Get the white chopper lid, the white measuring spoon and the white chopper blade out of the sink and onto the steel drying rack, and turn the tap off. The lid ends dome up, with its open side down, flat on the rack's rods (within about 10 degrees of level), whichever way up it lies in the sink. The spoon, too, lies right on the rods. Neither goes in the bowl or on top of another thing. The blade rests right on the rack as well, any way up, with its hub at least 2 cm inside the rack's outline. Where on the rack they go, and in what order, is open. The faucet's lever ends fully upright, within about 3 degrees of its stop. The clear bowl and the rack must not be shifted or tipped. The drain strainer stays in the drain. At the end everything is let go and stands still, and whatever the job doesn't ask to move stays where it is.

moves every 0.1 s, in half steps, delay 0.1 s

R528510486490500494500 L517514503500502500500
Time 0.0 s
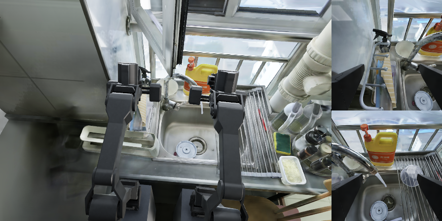C557 R548647370511563577599500486086 L478650377507564576600501490086

R555520470481500486500 L534528507502504500500
R586530453469500478500 L562548511502508502491
R599538446462500475500 L576560512503510503491
R608544440458494474500 L591568513501512506493
R606544440458490474500 L593570515501510506500
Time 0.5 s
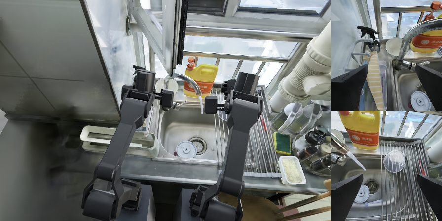C557 R565654360520577561598483489086 L492661379511564576599502483074

R604546441452478476500 L594574517503512503489
R596548444448470478500 L592578517504514501500
R577538457460474484500 L586582518505516497489
R554530468469480490500 L579586518507516492500
R527514484485490495500 L563578515507516492491
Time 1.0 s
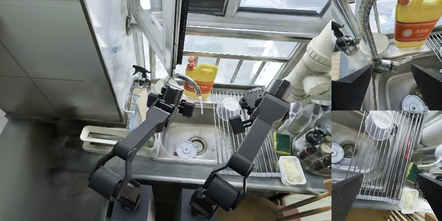C557 R588665346525591534593468518086 L514680383520561577596505472056

R509504494 L554564513505514493500
L537544508503510495495
L522528508502506498500
L511512504
L502504502
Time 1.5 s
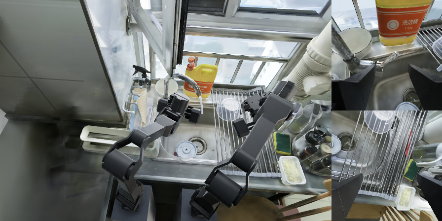C557 R590667345525592530592467523086 L524693386529558576593501464050

hold
hold
L509516523
L516530546
L508534556500500500493
L499528553500502500493
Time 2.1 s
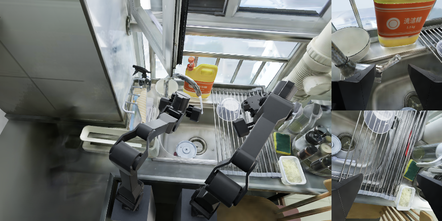C557 R590666345525592531592467523086 L526697392529558576593501463047

L486514540500500500488
L473502526502500500491
L469496517502500500484
L466498515500500500494
L481498508500500500494
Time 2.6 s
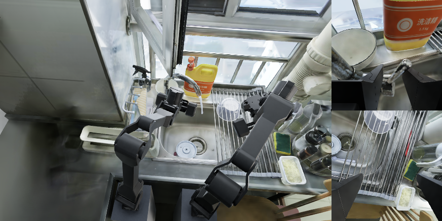C557 R590666345525592531592467523086 L522700399532557576592500461021

L487500505
L493500504
L491498504
L491498504
L491498504
L491498504
L491498504
L491498504
L491498504
L491498504
L491498504
L491498504
L497490486500496500519
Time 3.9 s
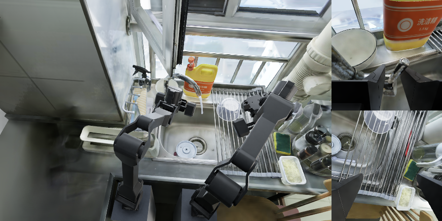C557 R590666345525592531592467523086 L522700399533557575592499460020

L502482469500496500519
L503482438491496504521
L504488413481494506510
L512516395461488510507
L527540388448486513500
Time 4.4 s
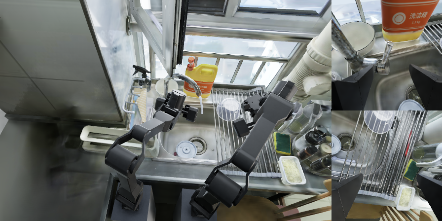C557 R590666345525592531592467523086 L522697386526565571594500465053

L531558387442486517500
L532564391442486517500
L530584412446490516500
L526602431450492515500
L521618463459500511500
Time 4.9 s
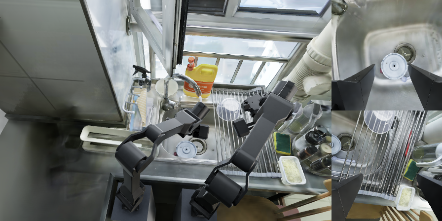C557 R590666345525592531592467523086 L529713360509594534597500476051

L517622486469504509500
L515620503475506507500
L516614507479508507500
L514586507485506505500
L510562506489504504500
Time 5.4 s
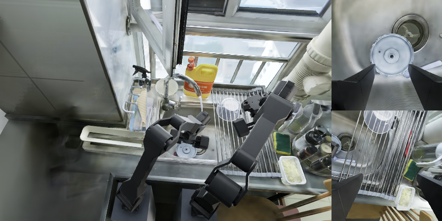C557 R590666345525592531592467523086 L533742357502599510596500473051

L507530503
L502508502
hold
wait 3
L500524498
L498546498
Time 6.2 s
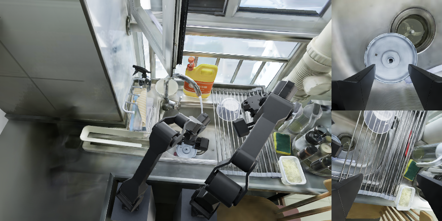C557 R590666345525592531592467523086 L534748357501600506596501472051

L497552497500500498500
L499544496
L500534498
L500528498
L500516500500500500473
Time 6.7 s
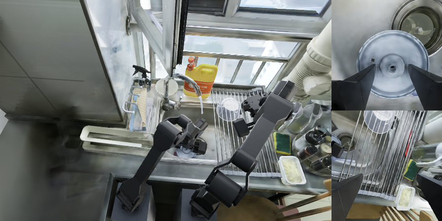C557 R590666345525592531592467523086 L533759356502600506596500472051

L500506500500500500473
L500500500500500500486
L500502498500500500489
L500502498500500500489
L500502498500500500489
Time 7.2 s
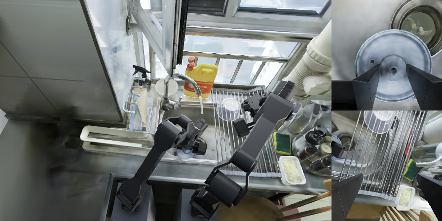C557 R590666345525592531592467523086 L534760357502600506596499472036

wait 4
L498468500500498498490
L498434500501496496490
L503398497506484482490
L503380493510470469490
L506372490505456456490
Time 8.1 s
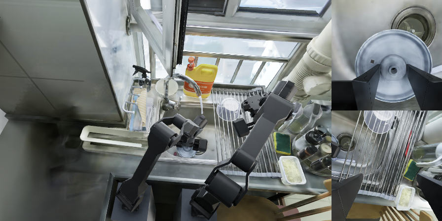C557 R590666345525592531592467523086 L533746355508599509598494479036

L510374490502448451490
L523390491492442444490
L531406493485440440490
L538420496478442437490
L540428497478444435490
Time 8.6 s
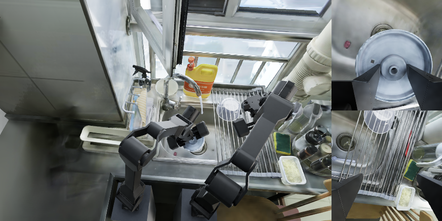C557 R590666345525592531592467523086 L538719354544588517584453527036

L540434497478446435490
L541434499480446435490
R471504506499492513500 L537434500478448435490
R441506511497482523500 L533436501477450433490
R419508515495476532500 L529436502475454430490
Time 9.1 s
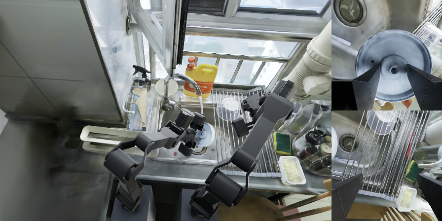C557 R587667346520593531592472526086 L548704353573559533526431567036

R414510517493474536500 L525436503472456428490
R412512517492472537500 L521438504466460429490
R411512515492474537500 L519440504466462429490
R427508512494478530500 L513452505474472444490
R445506510497484523500 L509466504479480461490
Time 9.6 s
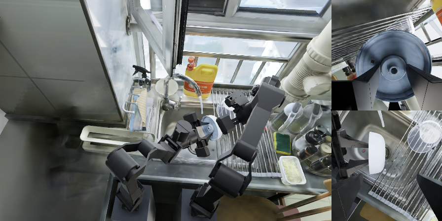C557 R565668349484595526589502546086 L554690354582524552462455581036

R473504506498492511500 L503482503492490481490
R492502502 L502490500496496493490
L500494502
L502494502
L502494500
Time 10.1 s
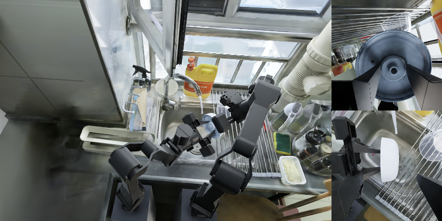C557 R560669350476594524586508551086 L555687355580519556452465580036

L502494500
L500494502
hold
hold
hold
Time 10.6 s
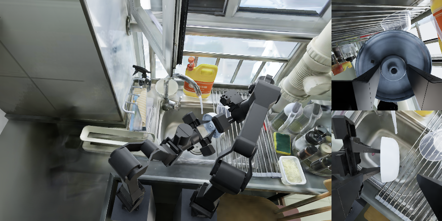C557 R560669350476594524586508551086 L555687355581518556451465580036

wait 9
R491526514498498502500
R481552525497496507500
R479564525497498505487
R482562520498500502487
R483558516500500500488
R485554516500500500495
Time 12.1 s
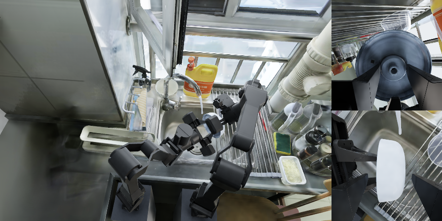C557 R556681355473594522585512552068 L555686355581518556451465580036

R491532508500500500461
R498510502500500500464
R502500500500500500475
R498498498500500500489
R500498500500500500490
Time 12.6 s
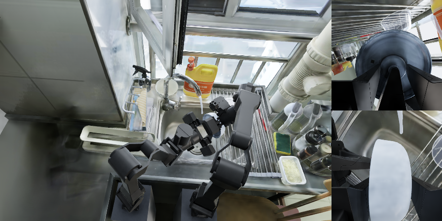C557 R555687356474594522585511552038 L556686355581518556452465580036

R500498500500500500490
hold
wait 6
L498502500500500500517
L500500498500500500517
L498502498500500502513
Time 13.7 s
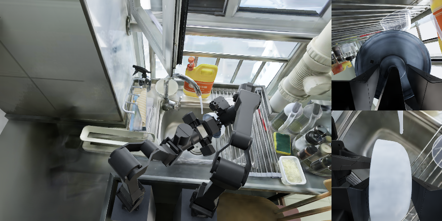C557 R555687356474594522585511552038 L555686355580517557451465580047

hold
R525508503507496486490 L469496488500498500500
R550514506514494470490 L439492480
R577518508520490453490 L408486508500484502500
R592520509525488444490 L392476540503472505500
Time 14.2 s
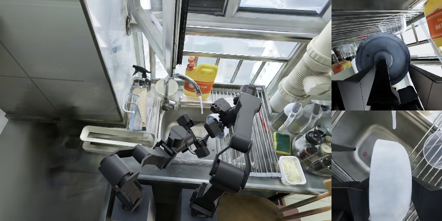C557 R561689357485595527584497555038 L547685353579518559449465579051

R602520507526488439490 L384462539511476530500
R604518506527488437490 L383454525516486554500
R602520509527488437490 L385446508520494575500
R601520513528488439490 L388436502524498583500
R591524521525490446490 L389434497523502587500
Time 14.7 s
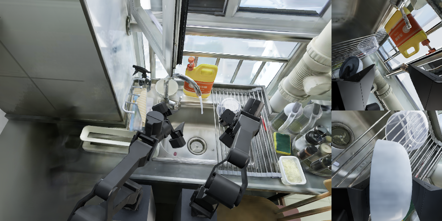C557 R586695359528582549561445557038 L518674360560536572459437566051

R578530530524490450490 L387436498523500589500
R551534526514494468490 L395438498522500583500
R528534515505498487490 L403444498521500577500
R512530510 L430458499514500554500
R508532507 L451472498510500537500
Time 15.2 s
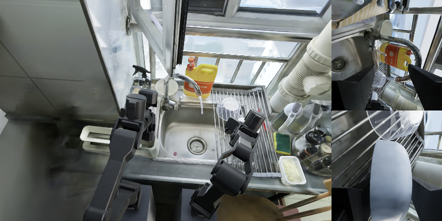C557 R599704364546564561539424552038 L492659360529554579514416552051

R505516505 L477488499504500518500
R502506502 L493496497
hold
hold
hold
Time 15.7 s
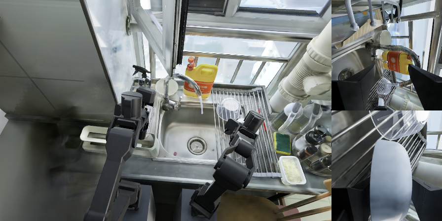C557 R600706365546564562538423551038 L488656360523554581524416549051

R500502498500500500514
R500502498500500500508
R499502496500500500523
R497500497500500500514
R495498495500500500528
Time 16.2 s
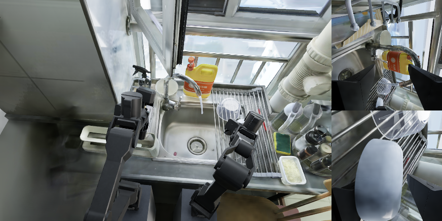C557 R600707364546564561539423551061 L488656360523554581524416549051

R492498493502500500515
R489500486500500500510
R486498481
R480496474
R474498467
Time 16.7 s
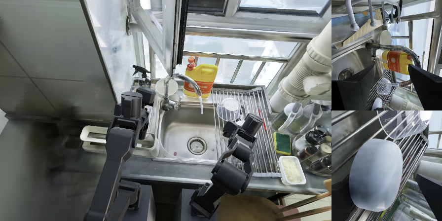C557 R598707361546564561539423551084 L488656360523554581524417549051

R472498463
R469498462
R472488463
R474476467
R455482483489516517495
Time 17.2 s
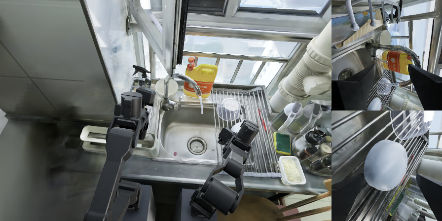C557 R591705352546564562539423551084 L488656360523554581524417549051

R434494496479530533495
R404504502477544546488
R385516500480550551492
R376528496484550557489
R381534491484550561493
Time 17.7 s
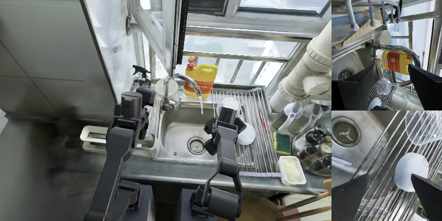C557 R569705350537586535575450543065 L488656360523554581524417549051

R403536486477548556491
R421536484468548552494
R440546480457552538494
R452556478449552527500
R455582481464548502500
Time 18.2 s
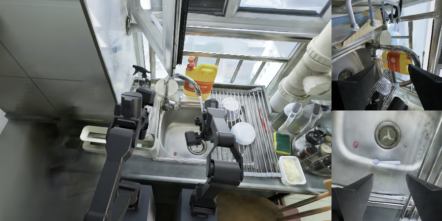C557 R548715346506600499599494509049 L488656360523554581524417549051

R454602487479544478500
R454618496493534467500
R459620499501528467500
R478606491483522489500
R496590489467524509500
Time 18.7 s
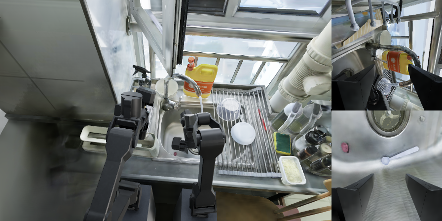C557 R538741344520596480595476479049 L488656360523554581524417549051

R509556486463518518500
R510534488469512517500
R507512496484504510500
R503504497495502505500
hold
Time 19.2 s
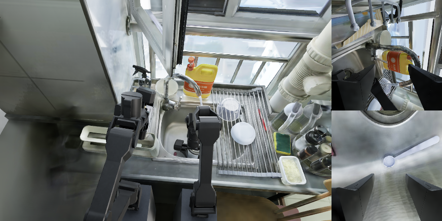C557 R540752341506590457594480473049 L488656360523554581524417549051

hold
hold
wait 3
R507520496491512508495
R515540495483526516495
R513542493474524512500
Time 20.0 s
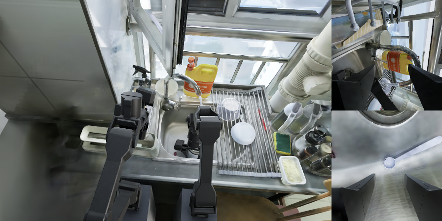C557 R541755341501589454593483468044 L488656360523554581524417549051

R508534490466514505500
R501526494478504503500
R501524496492502500500
R500514498
R498504500
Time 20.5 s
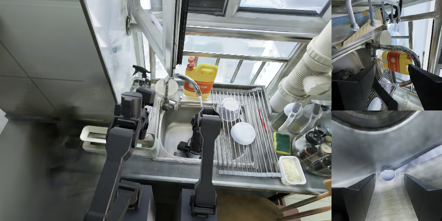C557 R542762339492580440591481463044 L488656360523554581524417549051

R498500500500500500495
R498502502500500500495
R497502505500500500495
R497502505500500500495
R497502503500500500495
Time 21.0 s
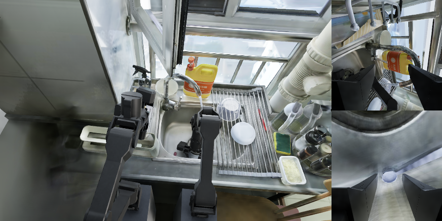C557 R541763339493580440591481463035 L488656360523554581524417549051

R498502502500500500495
R500500502500500500495
R500500500500500500495
R500500500500500500495
R500500500500500500495
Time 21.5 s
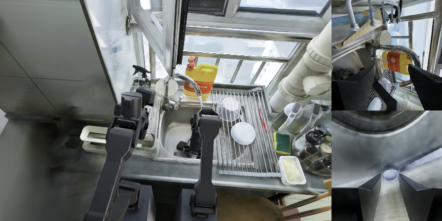C557 R541763340493580440591481463025 L488656360523554581524417549051

R500500500500500500495
R500500500500500500495
R492486502504490499495
R486472503508480498508
R473440510522470499500
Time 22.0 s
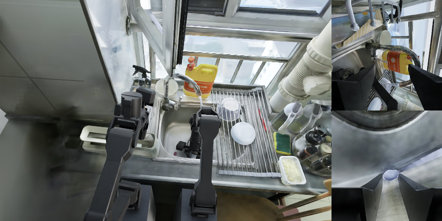C557 R540761340495581441592481466022 L488656360523554581524417549051

R466416515537464500500
R466394522544470503500
R473384524544480507500
R481378525547488508500
R484378522546490506500
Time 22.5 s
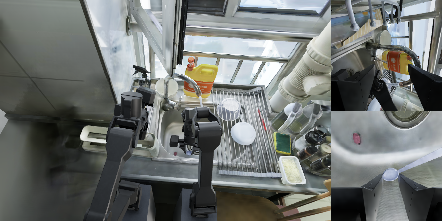C557 R533737345504595470598490484022 L488656360523554581524417549051

R504378509544496507500
R524380499543504509500
R564416476527516511500
R594448459512526510500
R612480451493530508500
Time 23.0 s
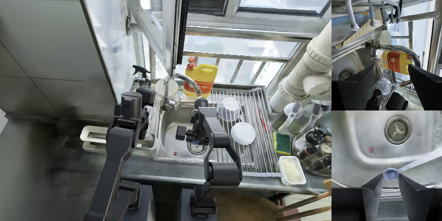C557 R540711344497600502597503478022 L488656360523554581524417549051

R615494457485530505500
R619492462480528504500
R620484466482524502500
R616488461484522503500
R613496455486522503500
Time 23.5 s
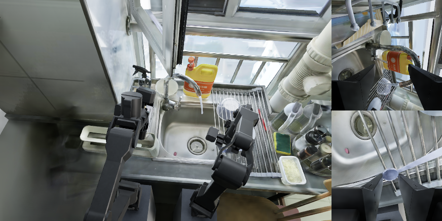C557 R569707335492599491589503454022 L488656360523554581524417549051

R584516462491518504500
R556530474495512503500
R526540486496506501500
R507540496
R500524500
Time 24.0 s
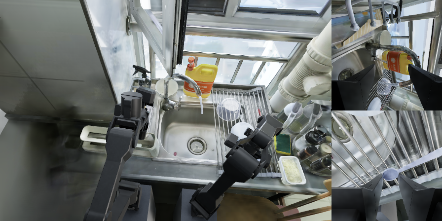C557 R585713328488598486583502444022 L488656360523554581524417549051

R500506500
hold
hold
hold
R500500500500500500514
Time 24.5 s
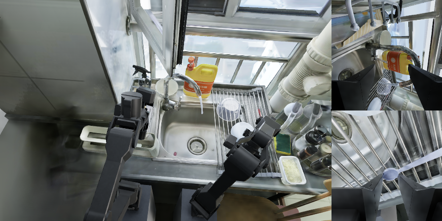C557 R585715328488598486583502445022 L488656360523554581524417549051

R500500500500498500513
R500498500500500500505
R500496500
R495466503502498500500
R489436506504494499500
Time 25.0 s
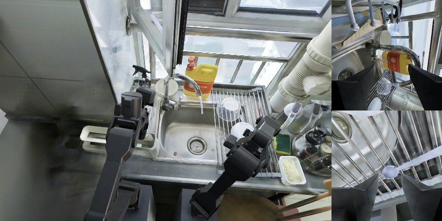C557 R585714328488598486583502445034 L488656360523554581524417549051

R447448530510480498500
R409474550516468497500
R388504559513462493500
R390520558508466490500
R392522560507464494500
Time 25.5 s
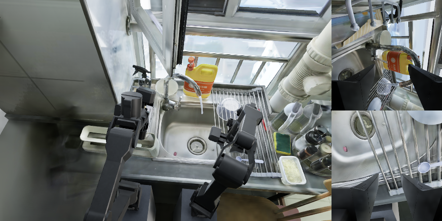C557 R567707338494600492593503465034 L488656360523554581524417549051

R393516566510462498500
R409532573519458494500
R425552578528456488500
R452588553520468471500
R473612528509480455500
